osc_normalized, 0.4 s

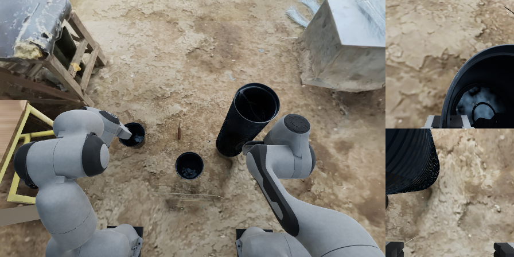R 334 -308 320, 0 0 -100, 0 -100 0, 78. L 561 374 78, 20 -35 -92, -69 -71 12, 4. Camera 79 -36 1104, 42 2 -91, 2 -100 -2

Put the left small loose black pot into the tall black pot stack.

[0.000, 0.000, 0.000, 0.000, 0.000, 0.000, -1.00, -0.037, -0.119, 0.514, 0.000, 0.000, 0.000, 1.00]
